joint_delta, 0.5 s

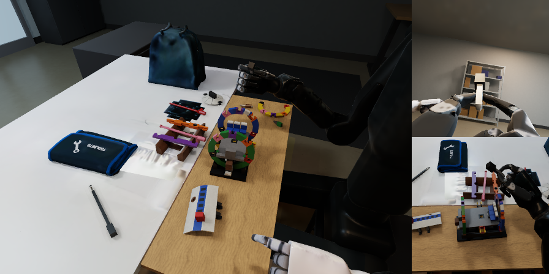R joints -23 6 -4 -16 21 25 22, 422 -10 297, -3 89 45, 99 -5 16, 6, tips 10 97 175, 10 125 184, -6 89 119, -24 94 123, -44 99 121. L joints 30 58 -10 -36 14 18 45, 298 366 147, 79 -36 -49, 60 39 69, 31, tips -14 100 176, -12 154 180, 3 103 116, 23 104 115, 41 111 118. Camera 312 608 570, 28 -72 -63, -93 -36 0

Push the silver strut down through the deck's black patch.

R500469545508585501435494t500499500i500500500r500500500 L504482523501514492471505t500501500i500500500
